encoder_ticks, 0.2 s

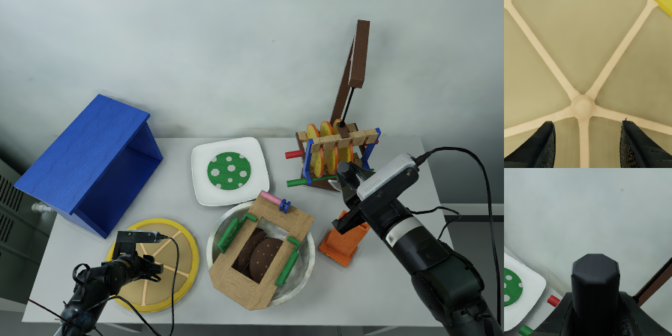R joints 27 55 -70 -9 34 -19, 286 -162 443, 89 37 -27, 46 -77 45, 20. L joints 1 66 -26 -10 29 11, 232 285 88, 42 -2 -91, -6 -100 0, 35. Camera -2 -11 944, 51 2 -86, 0 -100 -2
2351,2673,1249,1946,2439,1829,20,2059,2794,1756,1934,2375,2173,35

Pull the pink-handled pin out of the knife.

2267,2679,1180,2014,2485,1868,0,2066,2794,1760,1932,2369,2170,36
